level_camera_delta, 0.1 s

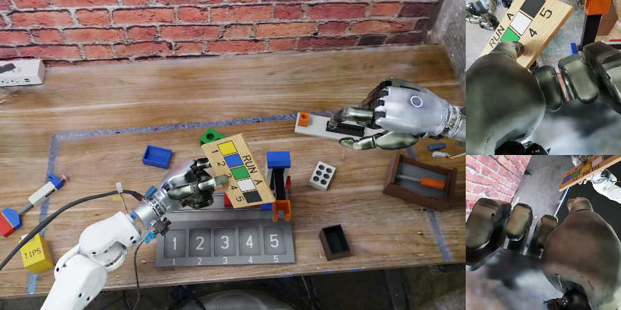R 182 655 422, -81 59 1, 55 76 -34, 30, tips 0 -141 246, 1 -178 246, 12 -136 156, 36 -137 149, 50 -146 133. L -11 806 420, 91 -38 -17, 35 49 80, 5, tips -35 163 223, -36 178 222, -16 150 130, 6 152 125, 21 164 111. Camera 1134, 0 87 50, 100 0 0

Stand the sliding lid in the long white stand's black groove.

R532505519478506510502t500500500i500500500 L509493507519487512495t500499500
